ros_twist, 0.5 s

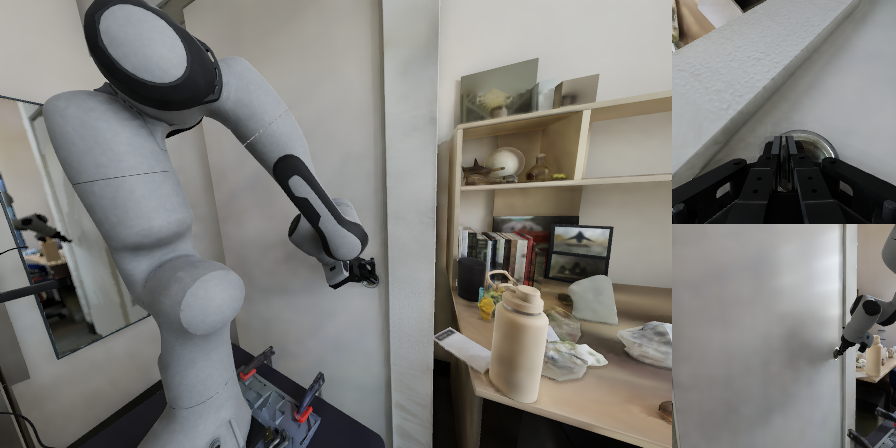R 444 -177 194, 65 -36 -67, -11 83 -55, 5. Camera -133 -413 494, 84 52 -17, 52 -85 -7

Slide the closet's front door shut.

twist: {linear: {x: -0.106, y: 0.040, z: 0.082}, angular: {x: 0.00, y: 0.00, z: 0.00}}
gripper: {position: 0.074}
